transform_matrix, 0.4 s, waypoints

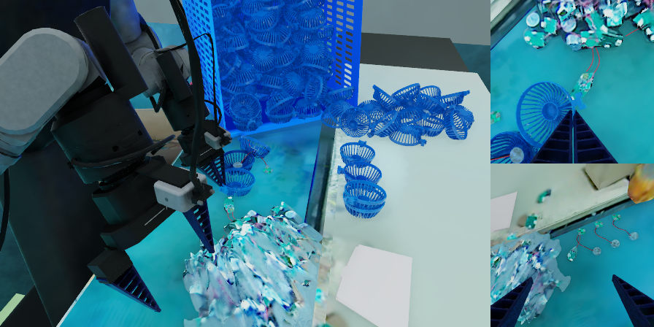R 367 -297 198, 52 -13 -85, -35 -94 -7, 103. L 294 106 39, 48 -16 -86, -61 -77 -19, 4. Camera 523 -622 599, -19 81 -55, 97 23 0
right matrix: 0.783 -0.346 0.516 0.367 -0.328 -0.936 -0.130 -0.297 0.528 -0.067 -0.846 0.198; gripper: 0.103
left matrix: 0.635 -0.605 0.481 0.294 -0.613 -0.773 -0.164 0.106 0.471 -0.190 -0.861 0.039; gripper: 0.004

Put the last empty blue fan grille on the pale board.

right matrix: 0.783 -0.346 0.517 0.367 -0.328 -0.936 -0.130 -0.297 0.529 -0.067 -0.846 0.198
left matrix: 0.626 -0.603 0.494 0.307 -0.611 -0.773 -0.170 0.101 0.484 -0.196 -0.853 0.071; gripper: 0.000
